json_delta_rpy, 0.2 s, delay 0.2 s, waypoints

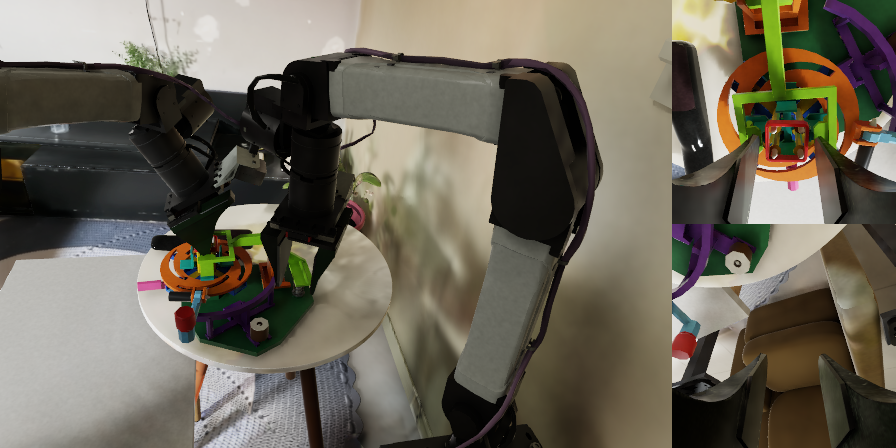R 196 -114 161, 1 -1 -100, -47 -88 0, 41. L 364 3 112, -2 -52 -85, -100 4 0, 46. Camera -269 -20 560, 80 -24 -55, -21 -97 11

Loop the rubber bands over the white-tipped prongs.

{"right": {"position": {"x": -0.2, "y": 13.1, "z": -0.1}, "rotation": {"roll": -0.1, "pitch": -0.6, "yaw": -0.2}, "grip": 0.49}, "left": {"position": {"x": 0.9, "y": 7.7, "z": 17.1}, "rotation": {"roll": 0.6, "pitch": 0.2, "yaw": 0.0}}}
